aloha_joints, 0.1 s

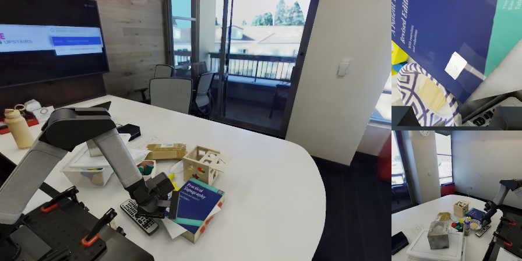R joints -30 134 59 4 -25 42, 364 -94 45, 46 23 -86, -79 -33 -51, 31. Camera -14 -529 654, 79 43 -44, 48 -88 0
[-0.518, 2.345, 1.032, 0.067, -0.438, 0.726, 0.42]

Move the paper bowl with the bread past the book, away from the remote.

[-0.525, 2.360, 1.046, 0.072, -0.438, 0.710, 0.42]
